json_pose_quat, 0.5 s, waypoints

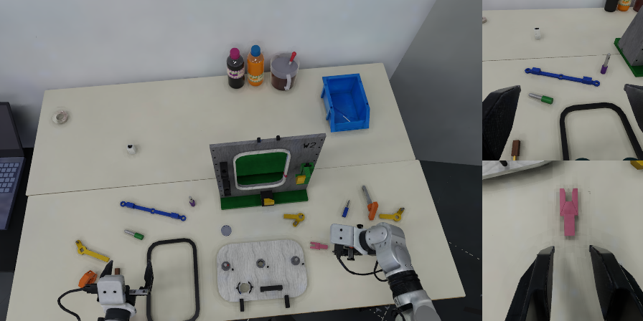R 282 -229 40, 12 47 -87, 97 -23 1, 27. L 250 280 180, 94 -7 -33, -7 -100 1, 83. Camera 79 22 1017, 44 -2 -90, -8 -100 -2
{"right": {"position": [0.282, -0.229, 0.040], "rotation": [0.152, -0.757, -0.602, -0.203], "gripper": 0.027}, "left": {"position": [0.250, 0.280, 0.180], "rotation": [0.024, 0.816, -0.028, 0.578], "gripper": 0.083}}

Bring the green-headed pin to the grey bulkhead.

{"right": {"position": [0.282, -0.229, 0.044], "rotation": [0.157, -0.756, -0.601, -0.206], "gripper": 0.028}}
